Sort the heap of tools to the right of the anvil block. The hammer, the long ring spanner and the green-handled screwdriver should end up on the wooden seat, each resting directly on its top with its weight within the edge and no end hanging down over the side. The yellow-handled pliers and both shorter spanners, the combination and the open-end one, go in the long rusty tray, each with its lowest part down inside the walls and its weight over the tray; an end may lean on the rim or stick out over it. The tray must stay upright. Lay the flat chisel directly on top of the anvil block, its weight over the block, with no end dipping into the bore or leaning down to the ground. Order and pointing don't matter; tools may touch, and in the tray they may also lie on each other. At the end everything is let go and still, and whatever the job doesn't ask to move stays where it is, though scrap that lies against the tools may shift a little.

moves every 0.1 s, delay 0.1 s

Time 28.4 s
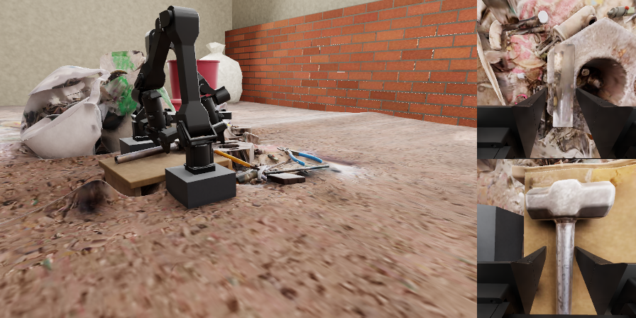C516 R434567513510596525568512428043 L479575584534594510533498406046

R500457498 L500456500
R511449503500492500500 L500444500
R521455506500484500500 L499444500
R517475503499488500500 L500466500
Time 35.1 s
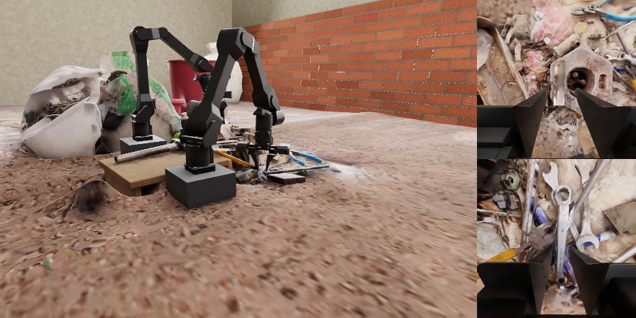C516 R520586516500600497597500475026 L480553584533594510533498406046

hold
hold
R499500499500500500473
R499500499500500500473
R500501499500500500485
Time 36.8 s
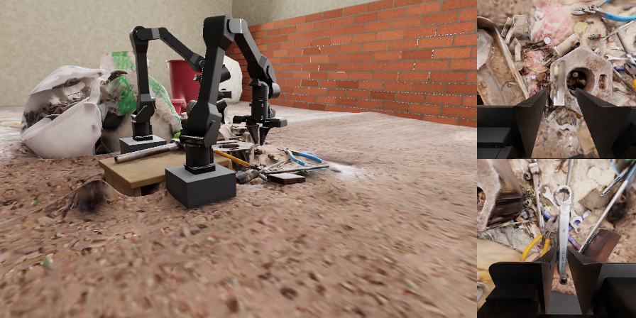C516 R512558516500600496580498441014 L480553584533594510533498406046

R492492499500504500490
hold
hold
hold
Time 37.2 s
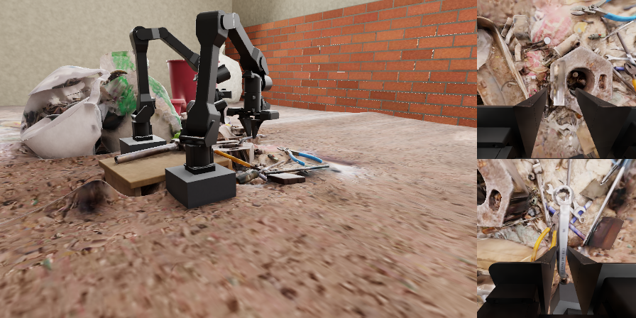C516 R510556516499600496578498438014 L480553584533594510533498406046

hold
R497500500
R489499501
R477497501
R465497500500501499490
R457497498500502499490
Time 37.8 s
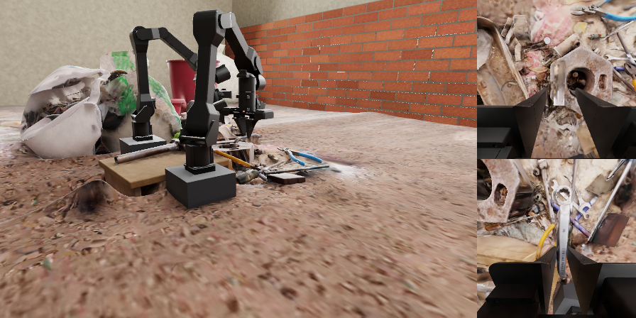C516 R503555516500600496578497438014 L480553584533594510533498406046

R451497495500503500490
R446497490501503500490
R444498484501503500490
R445500478
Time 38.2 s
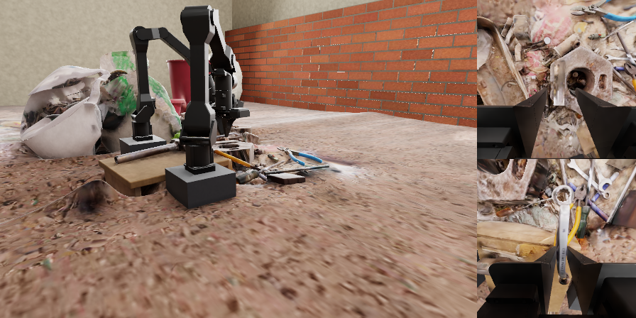C516 R481554512502600496576496435014 L480553584533594510533498406046

R448501473500503500490
R452501469500503500490
R458503466500503500490
R465504464500503500490
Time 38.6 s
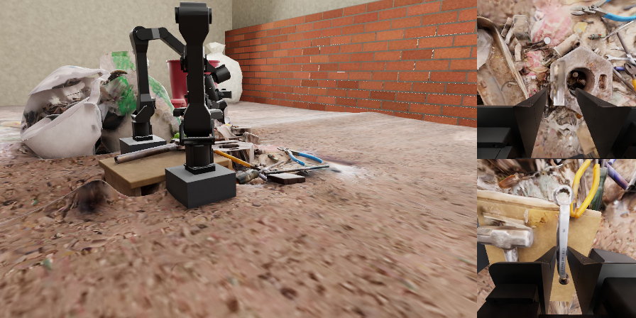C516 R461554500503600497574496433014 L480553584533594510533498406046

R473505465
R479505468501502500490
R484505471501502500490
R488504476
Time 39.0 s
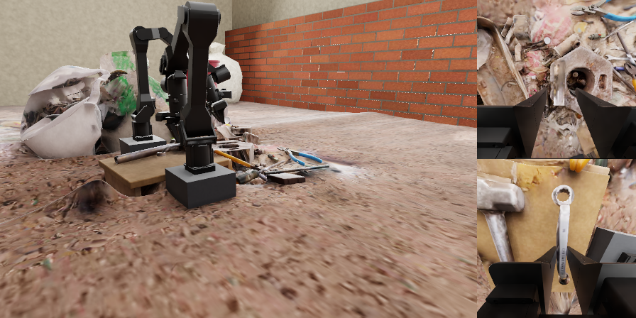C516 R452556486503600498572496431014 L480553584533594510533498406046

R493504483500502500490
R496502491
R499501496
hold
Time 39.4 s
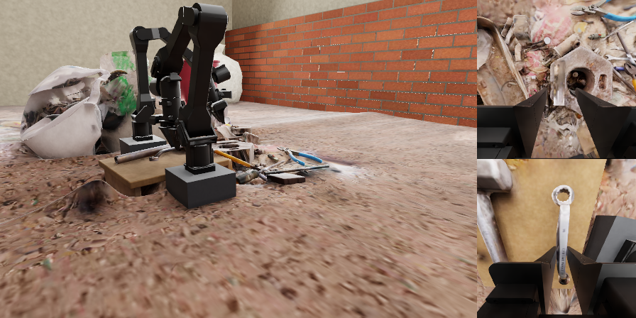C516 R451557482504600498571496429014 L480553584533594510533498406046

hold
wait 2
L503501497
L510500491497500502500
L518501481494499505500
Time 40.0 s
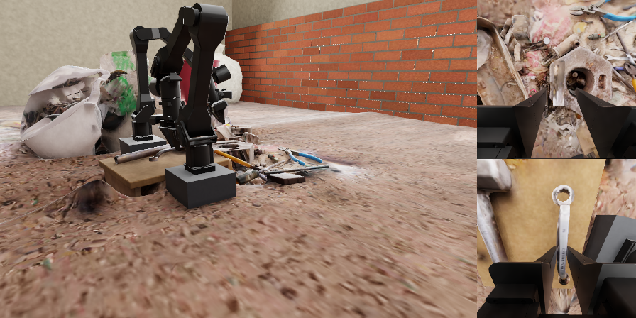C516 R451557482504600498571496429014 L481553583533594509533498405046

L526502471492499508500
L530504461491498511500
L532506451492498513500
L530509443493498515500
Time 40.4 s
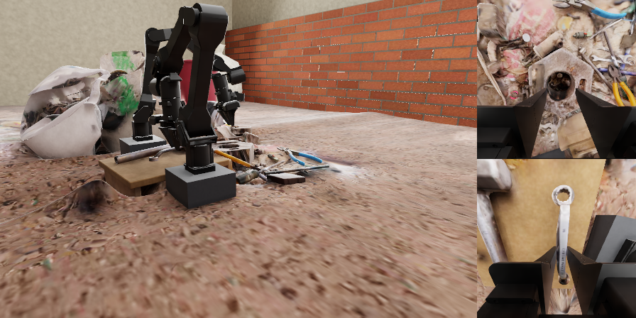C516 R451557482504600498571496429014 L493555567519598498536491407046

L527512437495498516500
L521513432497497517500
L514515431499497517500
L506515435502497516500
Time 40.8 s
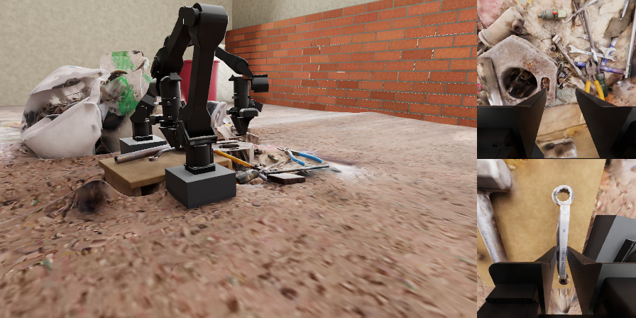C516 R451557482504600498571496429014 L502560541496600494540496408046

L501514442503498513500
L497513452504498511500
L495510464504499508500
L495506479503499505500
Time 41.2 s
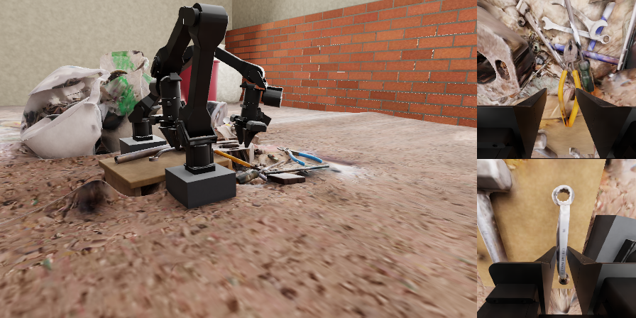C516 R451557482504600498571496429014 L502565522482598498542506409046

L498502492
hold
hold
hold
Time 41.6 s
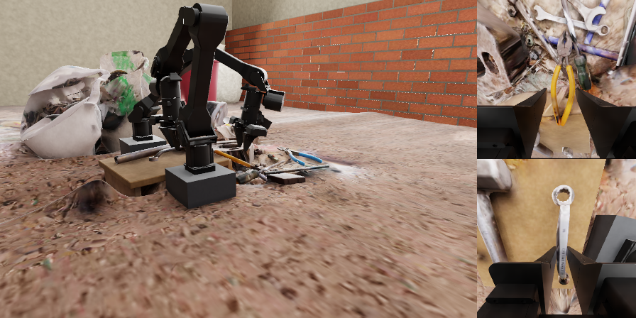C516 R451557482504600498571496429014 L501566518479598500542509410046

hold
R500502500 L500504500500500500516
R500503500 L500508499500500501516
R500504500 L500509500500500501506
R500504500 L501509500
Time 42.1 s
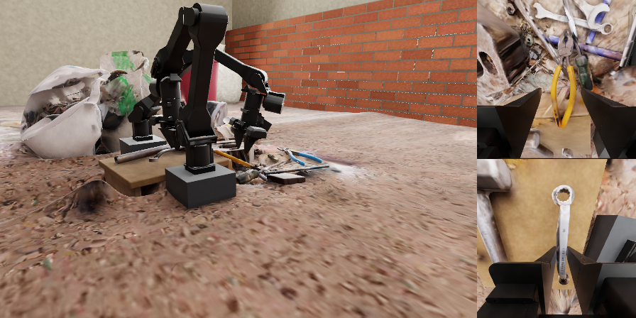C516 R451558482504600498571496429014 L501568518478598500542510410060

R501505500 L501510499
R500505499 L501509499
R500505499 L500509499
R500505499 L500510500
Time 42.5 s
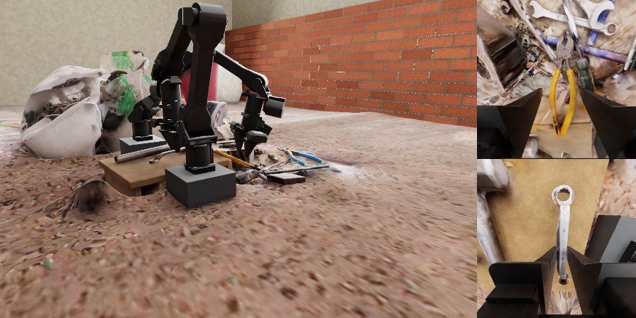C516 R450560482504600498571496430014 L501571518478598500542509410062

R501504500 L500509500
R501504500 L500508500500499500500
R500504500 L500508500
R500504499 L500508500
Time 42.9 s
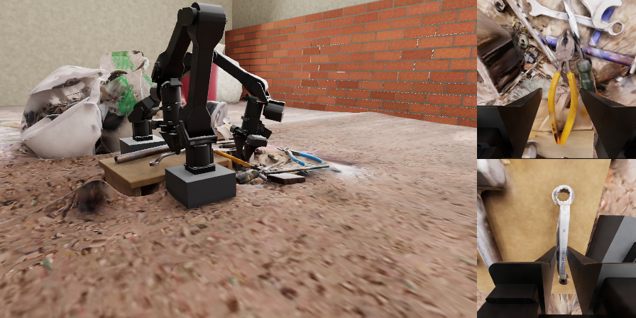C516 R451561482504600498570496429014 L501575518479598500542510410062

R501503499 L500507500
R501503500 L500506500
R501503500 L500506500
R500503500 L499505500
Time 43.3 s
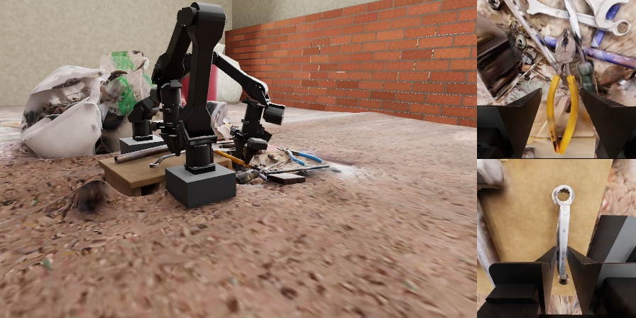C516 R451562482504600498570496429014 L501577518479598500542510410062

R500503499 L499505500
R500502500 L499505500
R500502500 L500505500
R501502499 L500505500
